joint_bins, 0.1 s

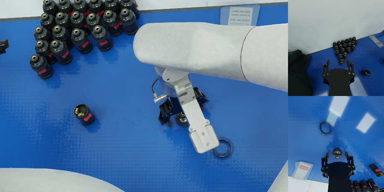R joints 74 28 -107 -88 -45 -47 52, 370 -87 25, 0 0 -100, -51 86 0, 71. L joints 2 10 -23 -116 21 53 -59, 460 319 187, 77 -24 -58, -28 -96 3, 71. Camera 5 -202 861, 42 22 -88, 10 -98 -19

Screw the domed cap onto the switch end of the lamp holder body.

127 128 128 129 126 128 127 255 128 128 128 128 128 128 128 255
